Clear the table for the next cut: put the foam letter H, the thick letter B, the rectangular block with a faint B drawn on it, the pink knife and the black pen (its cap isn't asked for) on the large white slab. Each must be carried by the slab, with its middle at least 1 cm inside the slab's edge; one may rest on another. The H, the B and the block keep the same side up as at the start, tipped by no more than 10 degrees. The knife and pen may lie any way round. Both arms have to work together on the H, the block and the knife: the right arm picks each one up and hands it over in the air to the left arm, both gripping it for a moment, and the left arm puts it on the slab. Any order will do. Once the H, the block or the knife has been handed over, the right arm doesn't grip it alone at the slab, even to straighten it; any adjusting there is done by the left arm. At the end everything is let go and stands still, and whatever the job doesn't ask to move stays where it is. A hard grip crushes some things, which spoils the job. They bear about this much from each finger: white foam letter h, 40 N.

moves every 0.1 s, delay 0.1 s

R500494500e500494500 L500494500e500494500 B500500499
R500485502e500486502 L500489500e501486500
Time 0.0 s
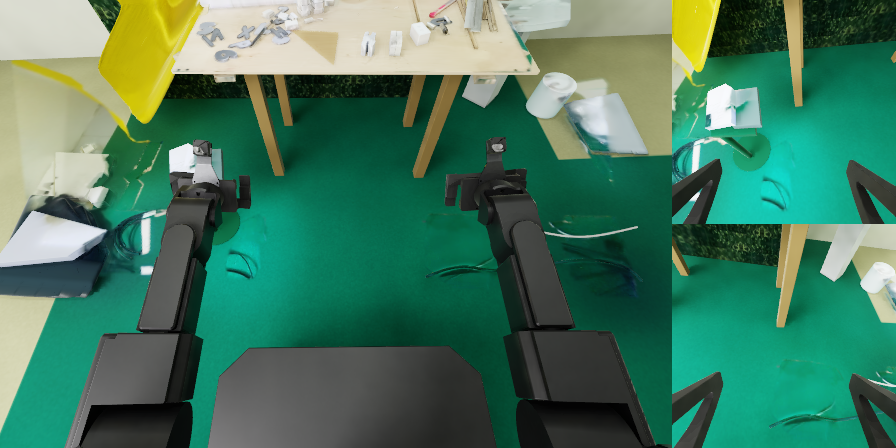C562 R570632350507555583599487500099e577608232 L432631348489553584599514504099e428607231

R500478502e500480502 L500482500e501480500
R500473501e500474501 L500475500e500474500
R500468501e500469501 L500470500e500469500
R500464501e500465501 L501467500e501465500
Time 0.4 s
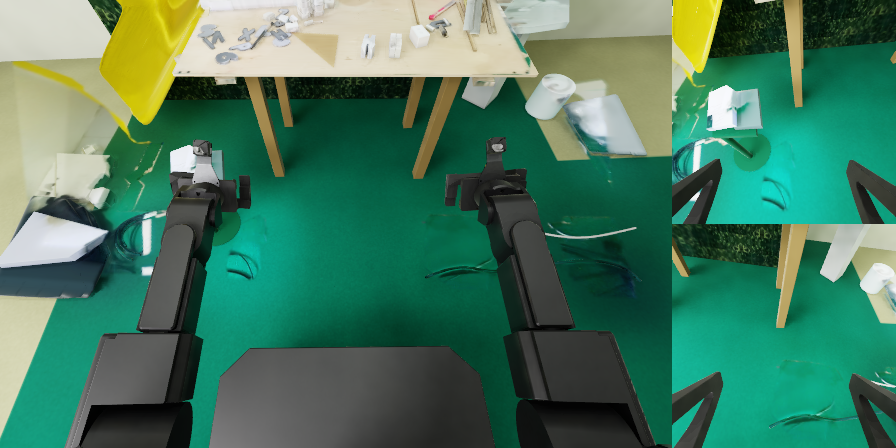C561 R573629354509555583599487498099e577604237 L435628355491554584599514502099e429604238

R500461502e500461501 L500464500e501462500
R499457503e499458501 L500460501e501458500
R499456502e499454500 L499460501e501454500
R500456502e498450500 L499460501e501450500
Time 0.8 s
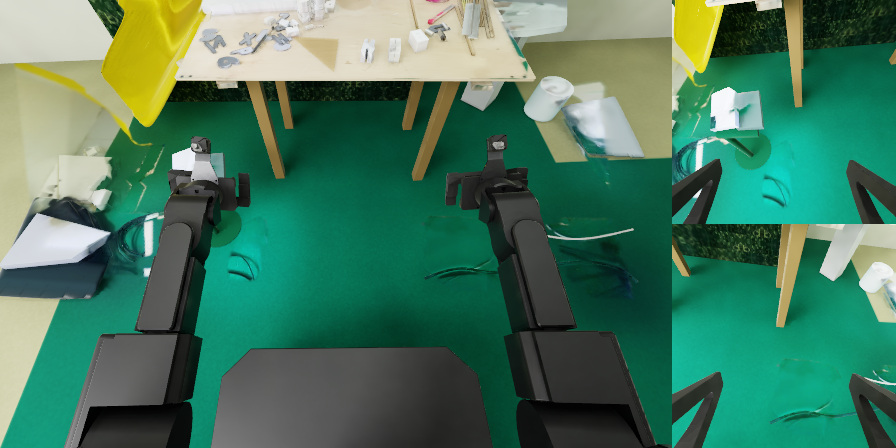C561 R574626353508557582599487500099e581603236 L436624351489554583599514504099e432603234

R500456502e497446500 L500460501e502446500
R499457502e496443500 L501460501e504443500
R499456502e495439499 L500459502e505439499
R499455503e494435499 L500459502e507436499
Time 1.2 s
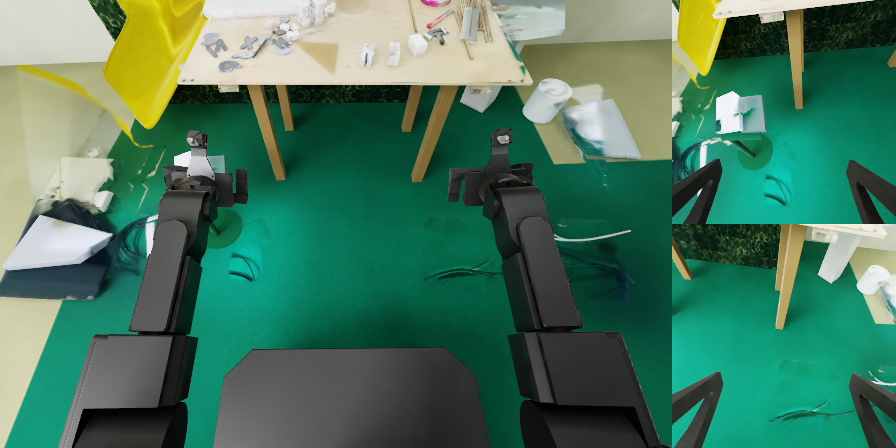C562 R572626350508557582599487499099e579606233 L434624350490555583599514503099e428606233

R500462504e493438499 L500465503e508439499
R500468504e492442499 L500471503e509442499
R500467503e492438499 L500470502e509438499
R500470502e492441499 L500473501e509441499
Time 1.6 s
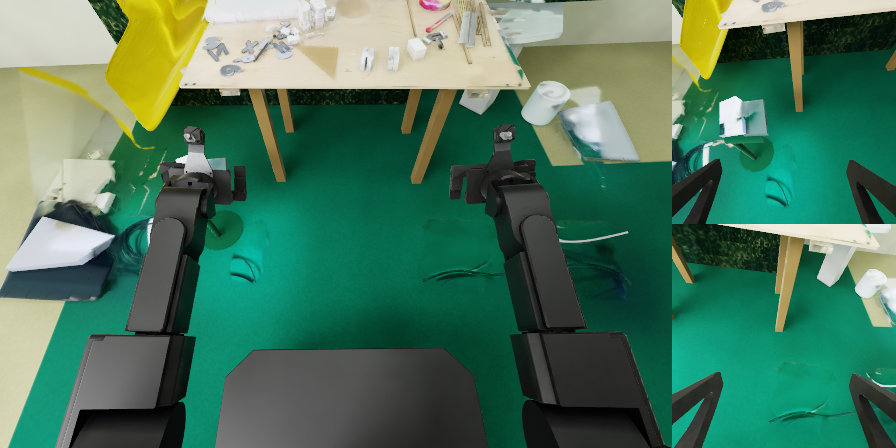C561 R573625350509556582599487498099e580607233 L435624350490554584599514502099e428607234

R500466503e492437499 L500469502e509437499
R500470503e492440499 L500473502e509440499
R500465503e491436499 L500468502e509436499
R500468503e491439499 L500472502e509439499
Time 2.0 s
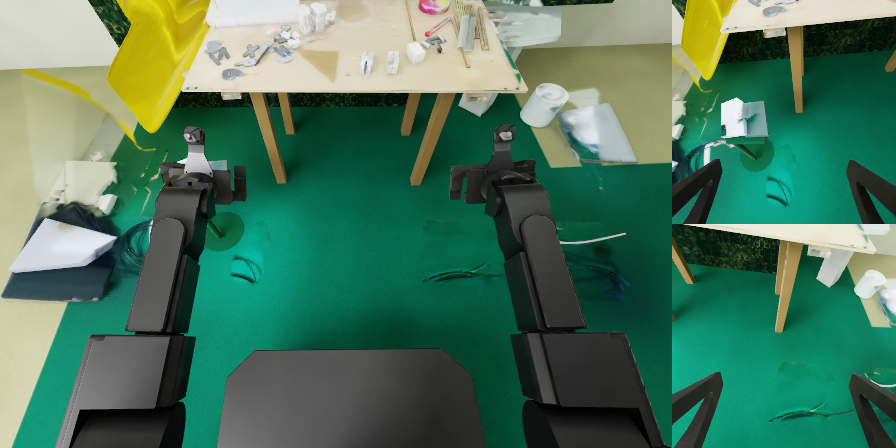C561 R573623351509556582599487498099e579605234 L435621352490554583599514502099e427604235

R500470503e491442499 L500474502e509442499
R500467503e491438499 L500471502e509438498
R500470503e491441499 L500473501e509441499
R500466503e491437499 L500469502e509437498
